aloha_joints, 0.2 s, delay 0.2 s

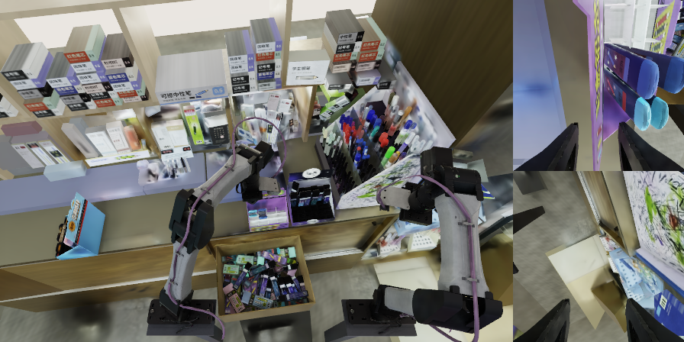R joints -11 75 89 -92 0 -86, 222 -351 283, 21 -4 -98, 95 -24 21, 40. L joints -33 123 111 -77 -1 50, 354 87 133, 1 1 -100, -99 -14 -1, 29. Camera -133 43 1016, 56 3 -83, 0 -100 -3
[-0.569, 2.150, 1.937, -1.351, -0.014, 0.866, 0.33, -0.188, 1.310, 1.552, -1.600, -0.005, -1.507, 0.45]

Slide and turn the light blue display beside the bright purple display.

[-0.567, 2.062, 1.934, -1.357, -0.018, 0.867, 0.34, -0.188, 1.310, 1.552, -1.600, -0.005, -1.507, 0.45]
